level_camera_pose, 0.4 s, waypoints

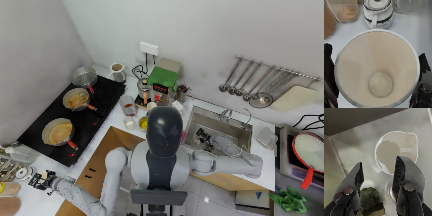R 392 1317 460, -40 80 45, 66 -9 75, 40. L -802 1149 92, -92 35 19, 23 8 97, 94. Camera 1314, 2 86 50, 100 -3 0
R598829365460580545566491575040 L300787273408535519523508597094

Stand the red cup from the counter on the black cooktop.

R598829365460580545566491575041 L307762300408535517521508597092
